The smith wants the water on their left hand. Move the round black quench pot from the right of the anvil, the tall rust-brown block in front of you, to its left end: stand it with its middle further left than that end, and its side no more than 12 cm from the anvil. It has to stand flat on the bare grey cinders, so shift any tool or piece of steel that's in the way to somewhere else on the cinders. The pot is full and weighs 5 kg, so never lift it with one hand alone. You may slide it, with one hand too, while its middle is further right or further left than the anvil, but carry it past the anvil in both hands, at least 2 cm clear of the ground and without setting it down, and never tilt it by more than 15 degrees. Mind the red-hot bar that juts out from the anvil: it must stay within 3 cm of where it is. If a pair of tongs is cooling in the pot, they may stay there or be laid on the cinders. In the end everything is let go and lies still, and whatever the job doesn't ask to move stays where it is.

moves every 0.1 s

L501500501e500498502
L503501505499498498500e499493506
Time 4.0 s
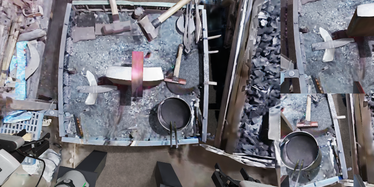C586 R583657198507587548598503481090e540614054 L407662227508590543599498485089e398613079

L507503510497496495500e497486514
L512506517495493491500e495476525
L518508526493490488500e494466538
L523511535490487485500e492457552
L527514544488484483500e491450566
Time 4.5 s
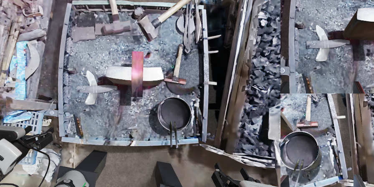C586 R583657198507587548598503481090e540614054 L410665232513591539599487497089e397606086

L530519551485482482500e492447580
L531526557483479482500e496448592
L531535562482476483500e501452601
L530544565481473484500e508458609
L530554567480470486500e515467615
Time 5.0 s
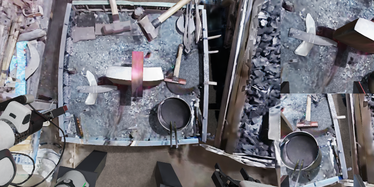C586 R583657198507587548598503481090e540614054 L419678249524593527590469530089e397591114

L528563566479468489500e521478619
L526572566479466491500e528489621
L523581563480465494500e534502620
L519589560481465497500e540514617
L516595554482465500500e544525611
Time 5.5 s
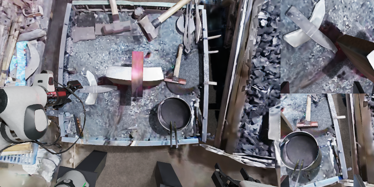C586 R583657198507587548598503481090e540614054 L426707268524596513564474572089e406588153

L513598548484465502500e547536603
L508600542486466504500e550545594
L503598536488468507500e552551583
L498595530490470508500e550556572
L494590525492472509500e547559561
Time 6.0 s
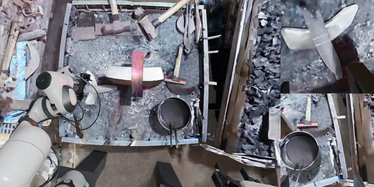C586 R583657198507587548598503481090e540614054 L428745277515599503530493595089e422603185

L492583521495474510500e544558551
L490574517497477510500e540556540
L490563514498480509500e535551531
L491551511499484508500e530544523
L492537510500488507500e523535516
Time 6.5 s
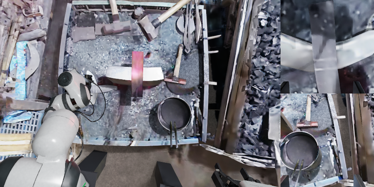C586 R583657198507587548598503481090e540614054 L424772279503600499505501600089e434621199

L494523510501491505500e517524509
L497510509501494503500e512514504
L499502508502496501500
L500497507502497500500
L501497506
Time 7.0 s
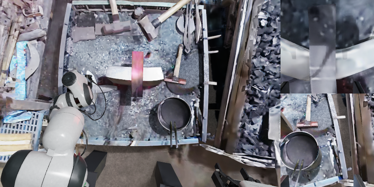C586 R583657198507587548598503481090e540614054 L422777280500600499500501600089e436626202

L501497505
L501497505
L501498504
L501499502
hold
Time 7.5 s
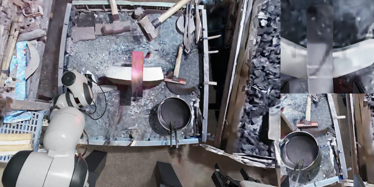C586 R583657198507587548598503481090e540614054 L423776281500600500499500600089e437626201

hold
L499502500
L499502500
L499502500
hold
hold
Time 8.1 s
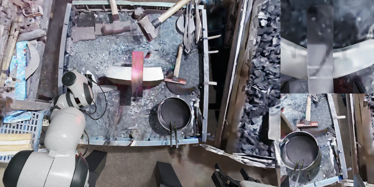C586 R583657198507587548598503481090e540614054 L423776281500600500499500600089e437626201

hold
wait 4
L500503498499500500486
L499505498499500500486
L499508497499500500487
L499510497
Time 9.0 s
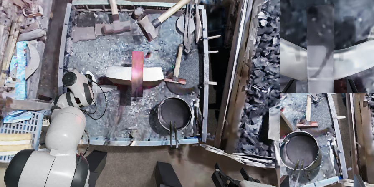C586 R583657198507587548598503481090e540614054 L422777281500600500498500600075e438627202

L500511498
L501509499
L501509500
L502510500
L502510500
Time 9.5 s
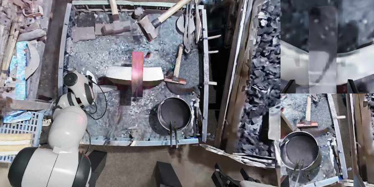C586 R583657198507587548598503481090e540614054 L422781280499600498498502600075e438629203

L502511500
L502512500
L501510501
L501510501
L501510502
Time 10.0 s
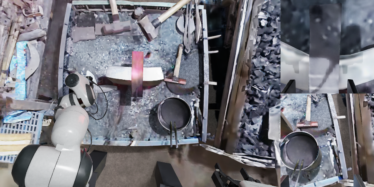C586 R583657198507587548598503481090e540614054 L422784279498600498497502600075e439631204

L502511502502502498500
L502511502502502498500
L502512502501502498500
L501510502501502498500
L501510503501503499500
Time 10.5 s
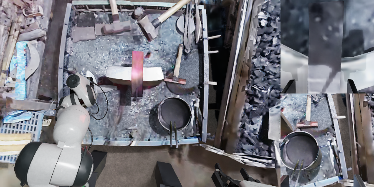C586 R583657198507587548598503481090e540614054 L421788279499600498497502600075e438634205

L502510503501503498500
L502508503501503498500
L502507502502502498500
L502506502502502498500
L502506502501502498500
